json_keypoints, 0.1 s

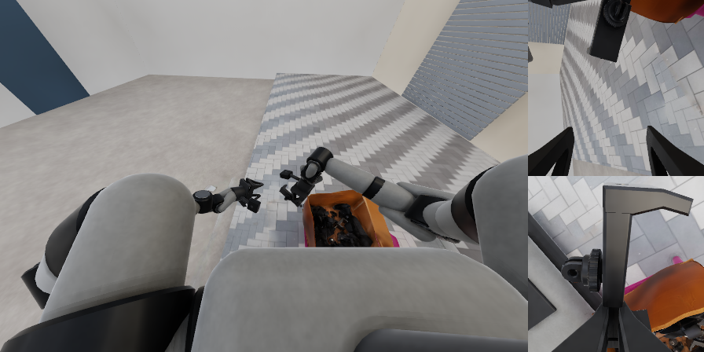R 446 -85 415, -1 21 -98, 76 -63 -14, 6. L 474 75 449, 49 -78 -40, -37 23 -90, 56. Base. Camera 64 59 964, 69 -1 -72, 0 -100 0
{"right": {"points": [447.4, -110.4, 532.7, 436.4, -76.4, 417.4, 456.6, -93.1, 413.6]}, "left": {"points": [415.1, 168.3, 496.9, 459.7, 83.7, 415.1, 487.7, 66.4, 483.2]}, "base": [0.0, 0.0, 0.000]}

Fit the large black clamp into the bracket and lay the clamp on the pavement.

{"right": {"points": [447.6, -95.2, 534.3, 439.0, -65.3, 418.0, 454.5, -77.6, 415.4]}, "left": {"points": [413.4, 182.4, 494.7, 457.1, 97.0, 413.1, 488.0, 81.9, 481.1]}, "base": [0.0, 0.0, 0.003]}
